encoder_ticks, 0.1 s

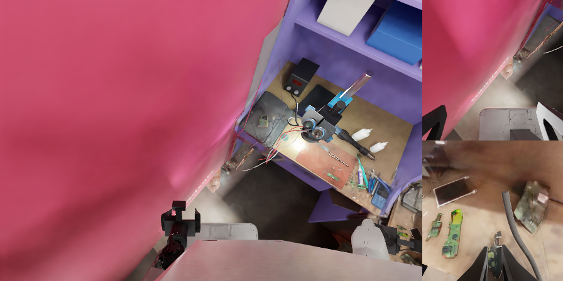R joints 14 -5 -42 58 -47 19 -41, 102 -713 26, -22 -82 -54, -95 30 -6, 14. L joints -49 9 -12 -113 9 22 -16, 214 162 161, 65 0 -76, 0 -100 0, 89. Torso joints -30. Base. Camera 162 60 992, 38 0 -92, 1 -100 0
2205,1993,1575,2710,1511,2261,1585,14,1486,2149,1909,758,2151,2293,1870,89,-30,0,0,2048

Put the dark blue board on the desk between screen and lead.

2201,1991,1573,2700,1508,2266,1590,9,1486,2149,1909,758,2151,2293,1870,89,-30,0,0,2048
